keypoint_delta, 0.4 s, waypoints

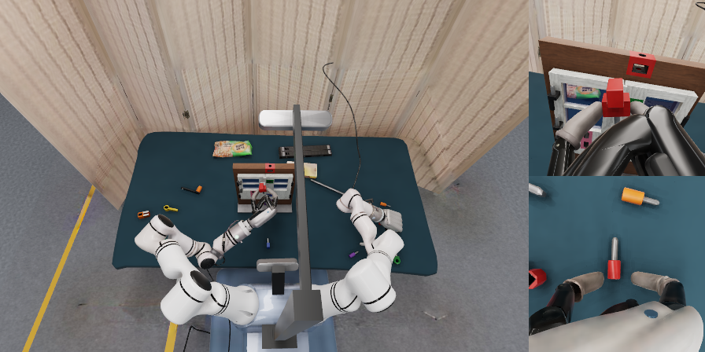R 530 1216 496, 1 97 22, 100 1 -10, 31, tips 14 94 121, 4 124 151, -8 78 94, -25 82 77, -43 76 77. L -1 962 510, -3 20 98, 99 -15 6, 25, tips 19 95 117, 44 117 141, 34 75 79, 51 74 70, 61 80 51. Camera 1255, 0 86 51, 100 0 0

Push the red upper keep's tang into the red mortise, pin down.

R499500501502501499502500500t500500499i500500500 L519503516473472502523460506t500500500
